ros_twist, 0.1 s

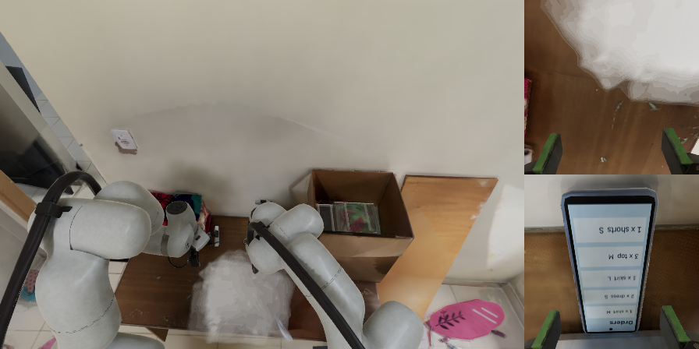R 638 -49 53, 40 -4 -91, -7 -100 1, 90. L 423 232 194, -1 0 -100, -99 -17 1, 90. Camera -121 -64 1273, 68 1 -73, -2 -100 -3

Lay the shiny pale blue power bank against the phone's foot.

right_twist: {linear: {x: -0.014, y: 0.005, z: 0.194}, angular: {x: 0.00, y: 0.00, z: 0.00}}
right_gripper: {position: 0.091}
left_twist: {linear: {x: 0.000, y: 0.000, z: 0.000}, angular: {x: 0.00, y: 0.00, z: 0.00}}
left_gripper: {position: 0.091}
